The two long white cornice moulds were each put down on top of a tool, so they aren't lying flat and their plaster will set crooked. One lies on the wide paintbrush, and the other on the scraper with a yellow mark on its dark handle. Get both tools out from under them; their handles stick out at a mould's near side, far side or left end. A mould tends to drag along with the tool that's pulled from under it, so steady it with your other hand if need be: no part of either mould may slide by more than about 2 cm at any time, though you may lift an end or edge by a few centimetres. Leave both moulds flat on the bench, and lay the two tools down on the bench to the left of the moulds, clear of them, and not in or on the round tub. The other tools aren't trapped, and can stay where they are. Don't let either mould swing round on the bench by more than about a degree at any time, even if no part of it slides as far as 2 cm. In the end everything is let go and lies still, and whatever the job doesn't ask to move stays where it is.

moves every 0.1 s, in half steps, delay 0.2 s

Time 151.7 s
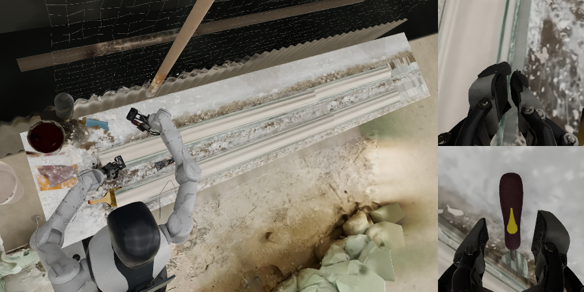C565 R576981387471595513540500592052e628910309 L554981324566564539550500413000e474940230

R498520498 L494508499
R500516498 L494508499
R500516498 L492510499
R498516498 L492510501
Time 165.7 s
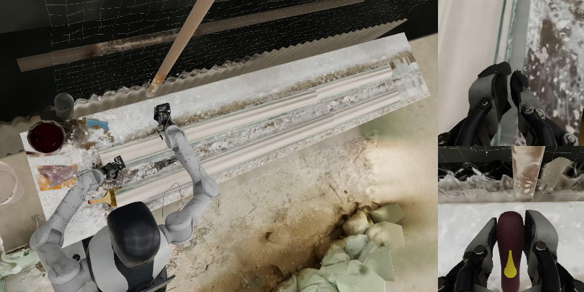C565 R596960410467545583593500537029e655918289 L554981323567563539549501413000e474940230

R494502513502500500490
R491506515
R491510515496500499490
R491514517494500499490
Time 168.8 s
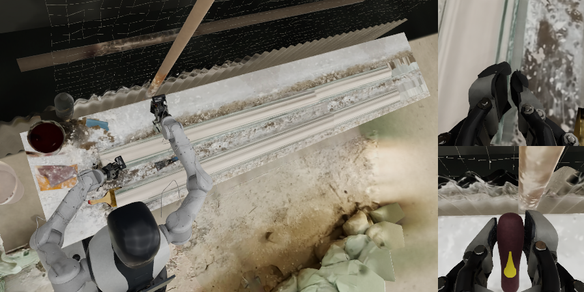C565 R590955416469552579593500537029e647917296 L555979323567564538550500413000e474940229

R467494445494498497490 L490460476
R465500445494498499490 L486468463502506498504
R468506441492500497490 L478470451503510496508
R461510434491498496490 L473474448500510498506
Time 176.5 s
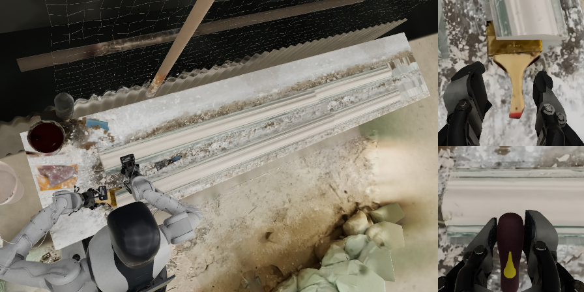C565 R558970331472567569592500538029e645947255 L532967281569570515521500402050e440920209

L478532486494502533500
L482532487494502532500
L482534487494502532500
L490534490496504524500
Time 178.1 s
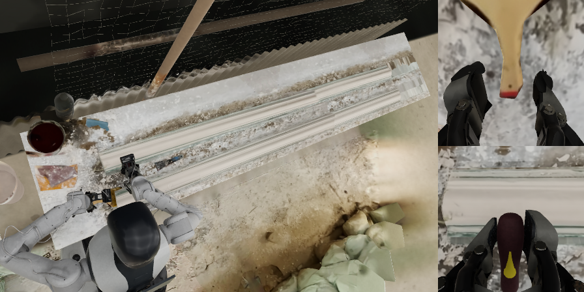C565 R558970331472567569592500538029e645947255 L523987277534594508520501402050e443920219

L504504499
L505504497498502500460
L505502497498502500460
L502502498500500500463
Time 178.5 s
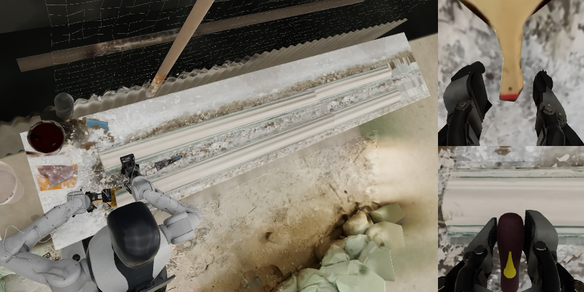C565 R558970331472567569592500538029e645947255 L523988277534594508520501402043e443920219

L502502498500500500471
L502500498500500500471
L502500498500500500471
hold
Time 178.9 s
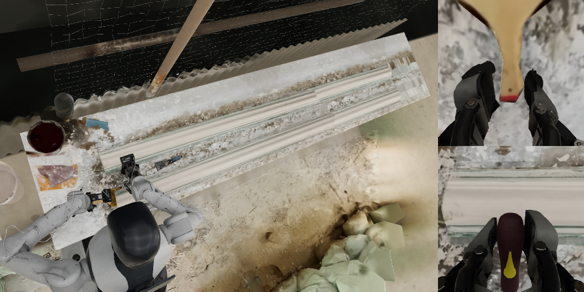C565 R558970331472567569592500538029e645947255 L524988277534594507520500402030e443921220

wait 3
L500498498
L500496498500500502490
L496492497499500506490
L492488499499500508490
L484488501
L477492504
L469494503
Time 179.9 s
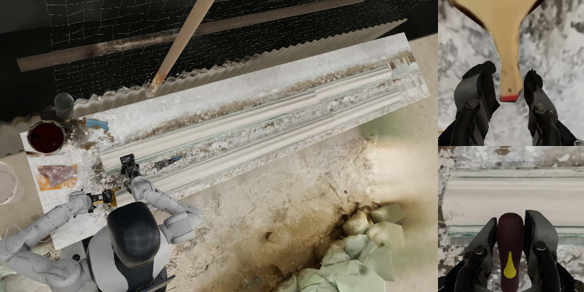C565 R558970331472567569592500538029e645947255 L523988275531595505520499402029e443920220

L467494500e479474492
L462496499e478472488
L453496500
L456496498
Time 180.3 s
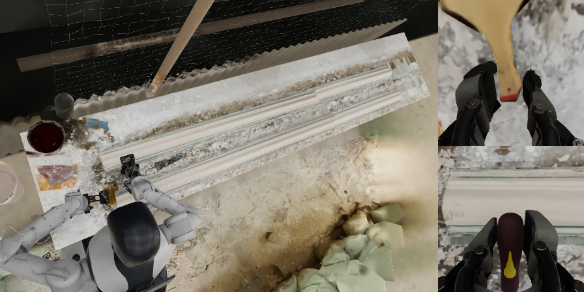C565 R558970331472567569592500538029e645947255 L519987274532595506520499402026e440917218

L462494497
L476494500
L478482500
L474468497
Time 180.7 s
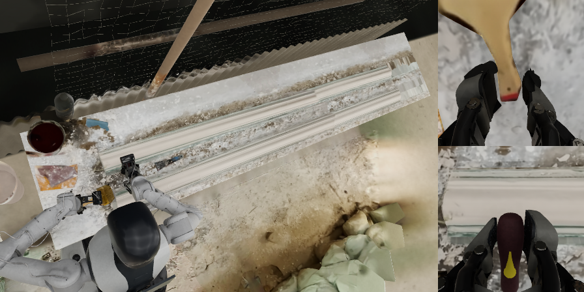C565 R558970331472567569592500538029e645947255 L511987273531595506520499402026e437913214

L476468500
L483472503
L491482503
L495490503
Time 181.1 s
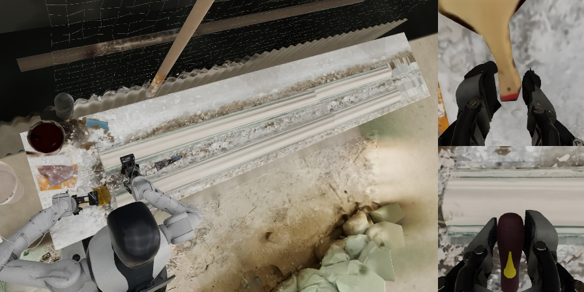C565 R558970331472567569592500538029e645947255 L506983272531595506520499402026e434910211

L500494502
L500496502
L499496504
L500496502
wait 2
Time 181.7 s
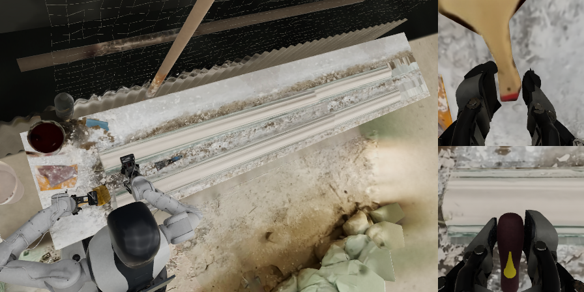C565 R558970331472567569592500538029e645947255 L506982272531595506520500402026e434909210

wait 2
L492502497
L487504496
L475510490501500496490
L472514485501500492490
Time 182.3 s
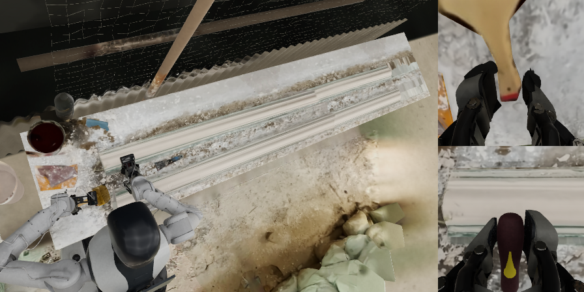C565 R558970331472567569592500538029e645947255 L505981272531595506520500402026e433908209

L474514485
L480514488
L483514491500498498490
L483514491499498496490
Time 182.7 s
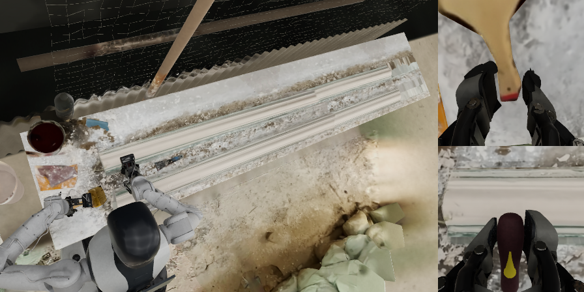C565 R558970331472567569592500538029e645947255 L500983270534594507520501402026e432906204

L487512492
L491514496
L496516497
L496516497
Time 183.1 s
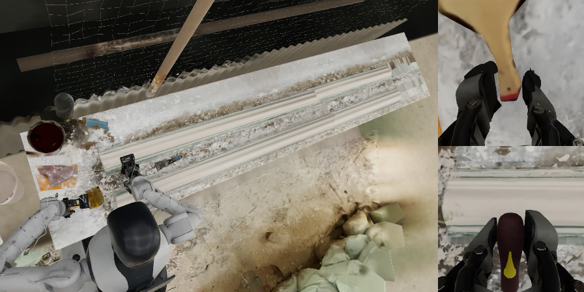C565 R558970331472567569592500538029e645947255 L498985269536593508520500402026e431906201

L498510498
L502510498
L502510498e497492506
L503508496500500500527e497492506
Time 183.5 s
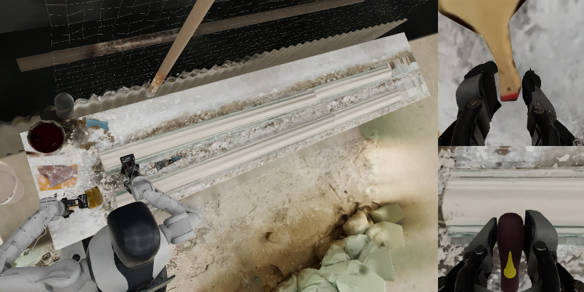C565 R558970331472567569592500538029e645947255 L497987269535593508521500402026e431906201

L498504500500500500527
L498502500500500500522
L498502500500500500505
hold
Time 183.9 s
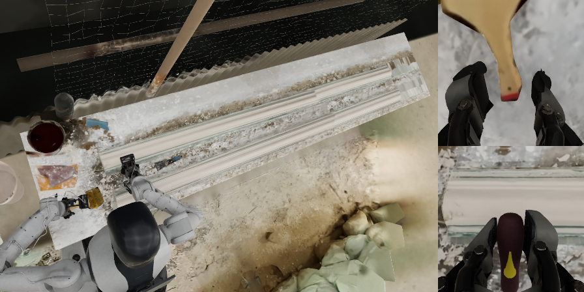C565 R558970331472567569592500538029e645947255 L497988269536593508520500402048e431905202

L498502498
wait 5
L500490500
L500478500
L508454501
L518438503
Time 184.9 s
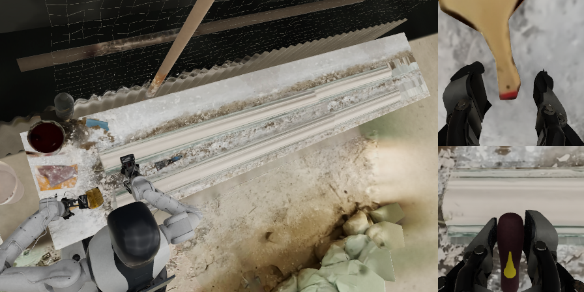C565 R558970331472567569592500538029e645947255 L497987268536593507521500402051e431905202

L548436503
L571442499
L584460497503502492493
L580476498504502489493
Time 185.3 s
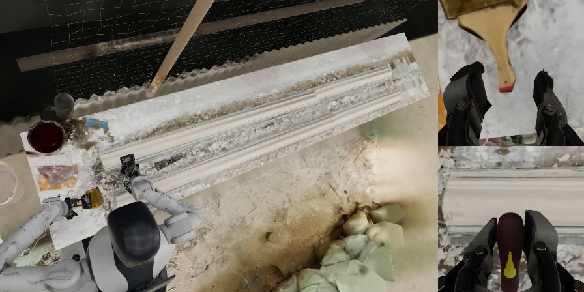C565 R558970331472567569592500538029e645947255 L503976268535593507522499402051e430903203

L574484493504500489500
L577490489505500485487
L579494488504500480487
L580498486504498478492
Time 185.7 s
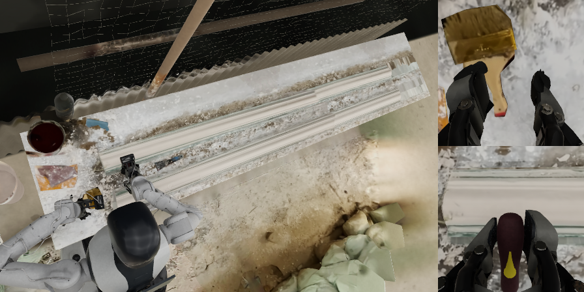C565 R558970331472567569592500538029e645947255 L518971268542590511523501403043e432906209

L549498488502500486500
L549500486502500486487
L567498492505498483487
L580498484502498478493
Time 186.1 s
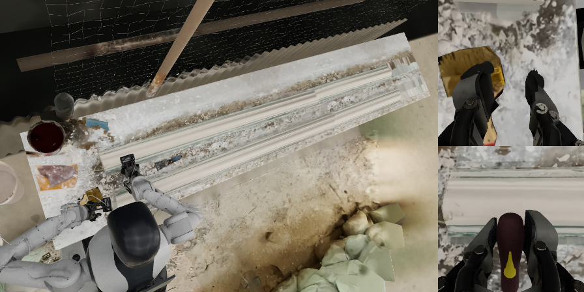C565 R558970331472567569592500538029e645947255 L530971266552584514524502403030e435911209

L551498489500500486500e517532497
L548500490502500488488e519534493
L564498493505496483488
L577498487504498478494
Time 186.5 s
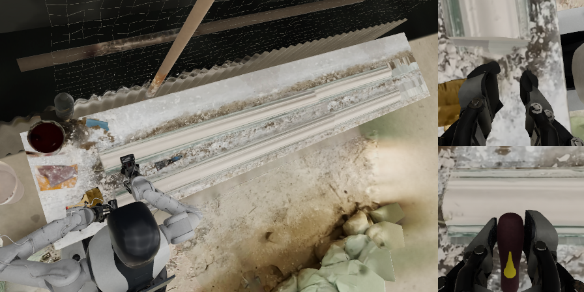C565 R558970331472567569592500538029e645947255 L542971265561577517526501403018e438918210

L546502490500500488500
L544510494500498490492
L557516500502498488492
L556516494500500488500
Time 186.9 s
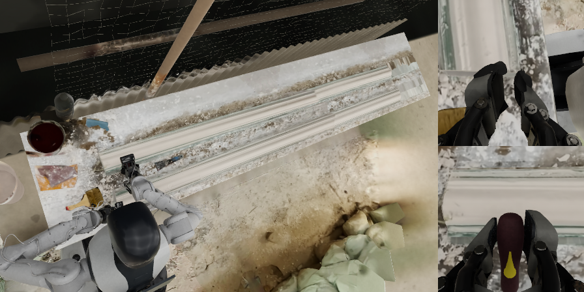C565 R558970331472567569592500538029e645947255 L554971264569570521527502404005e443924210

L541524499499500494500
L530530501
L528528503
L518518501
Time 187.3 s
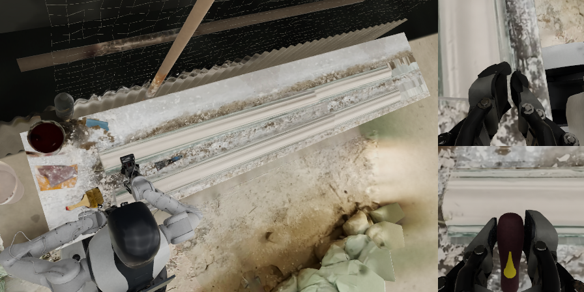C565 R558970331472567569592500538029e645947255 L563975264572565522528501404000e448929211

L510516500
L506518501
L504518501
L504512499
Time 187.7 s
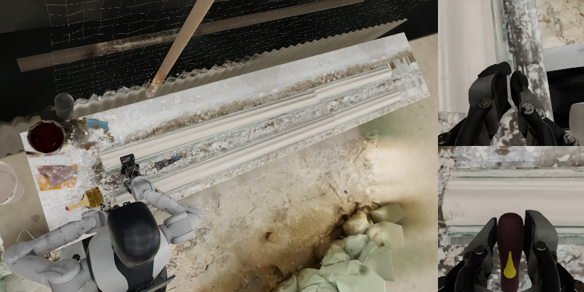C565 R558970331472567569592500538029e645947255 L566979264572565522528501404000e450932212

L500512500
L494516499
L492516501
L490518500
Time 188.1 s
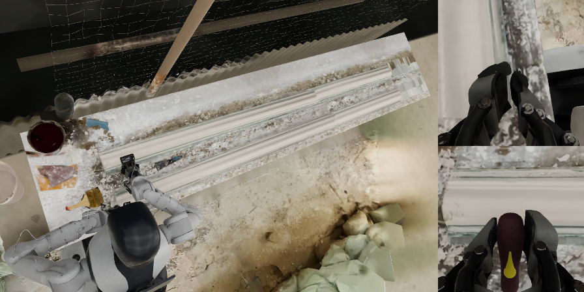C565 R558970331472567569592500538029e645947255 L567980264574564522527501404000e451932212

L488522500e500504488
L487522502
L486524501
L486524501
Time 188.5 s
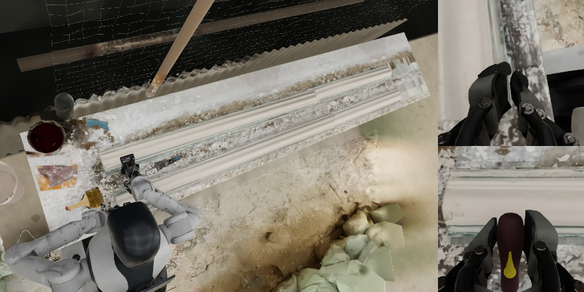C565 R558970331472567569592500538029e645947255 L567980264575563521527501404000e451933212

L486522501497496506500
L486522501497496506500
L486522501499498506500
L486522501499498506500
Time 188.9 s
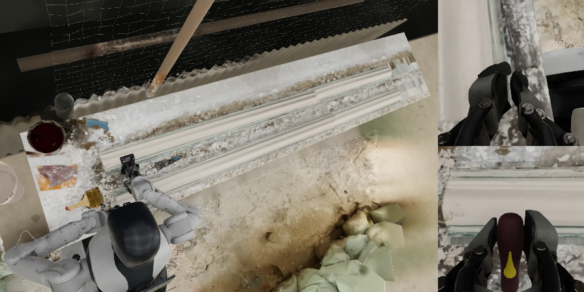C565 R558970331472567569592500538029e645947255 L567980264575563522527501404000e451933211

L484524501497498506500
L484522501497498506500
L486522501497496506500
L486524501497496506500
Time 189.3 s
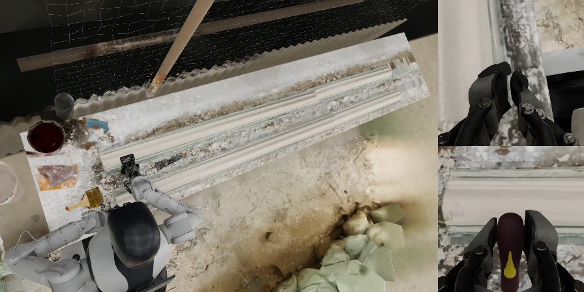C565 R558970331472567569592500538029e645947255 L567980264575562522527501404000e451933211

L484524501497498506500
L484522501497498506500
L483522503497498506500
L483524503497498508500
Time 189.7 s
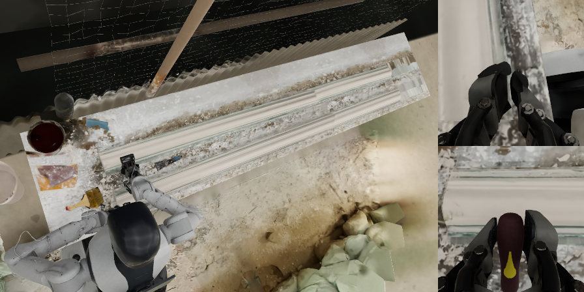C565 R558970331472567569592500538029e645947255 L567980264575562522527501404000e451933211

L483524503499498508500
L484522501499498506500
R500494500504500501490 L486520501499498506500
R502490498506500501490 L487518502497496508500
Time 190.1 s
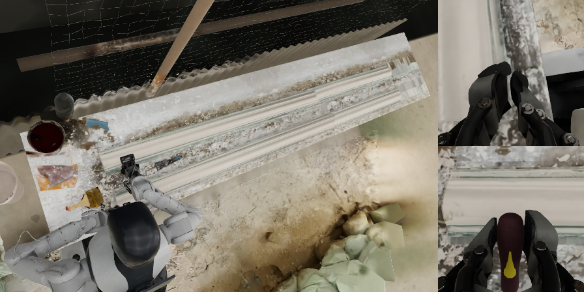C565 R558970331472567569592500538029e645947255 L567980264575562522527501404000e451933211

R503480494511500504490 L487518502497496508500
R503472492517500507490e502506445 L489514502497498506500
R503470492519500507490e497508437 L489516502
R505472495517502509490 L489516504
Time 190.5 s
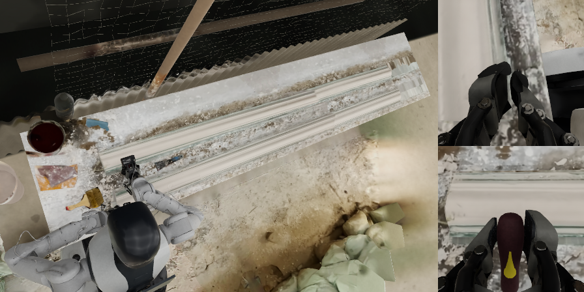C565 R559968330470562572592499538029e646947252 L567980264575563522527501404000e452933211

R502474498515500507490 L489516504
R501474504513500506490 L487516504
R498478512511500504490e488506477 L487516504
R496480520509502504490e479512482 L487516504
